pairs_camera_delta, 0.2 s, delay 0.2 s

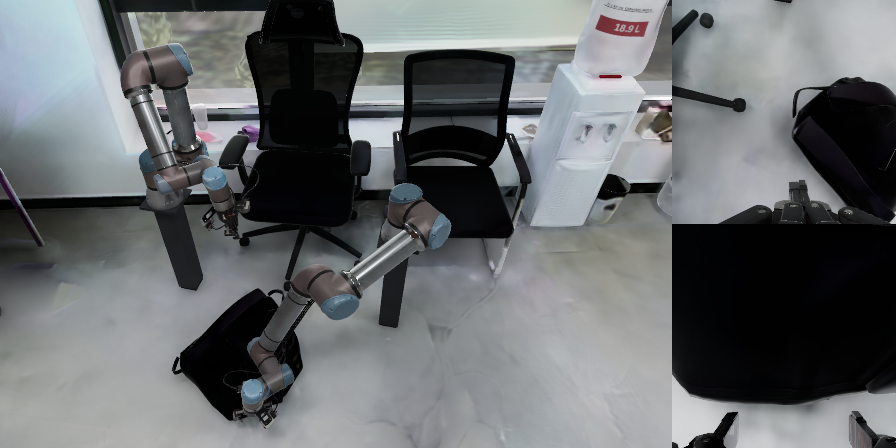R -326 761 1929, -12 61 78, 95 -16 27, 87. L -388 48 1888, 10 69 71, -3 72 -69, 0. Camera 1920, 1 -72 -69

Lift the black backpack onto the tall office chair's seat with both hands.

R: position x=+90 y=-67 z=-32 rotation rx=+2.4 ry=-17.1 rz=-10.7 grip=+1 | L: position x=-72 y=+161 z=-21 rotation rx=+1.2 ry=-6.4 rz=-12.7
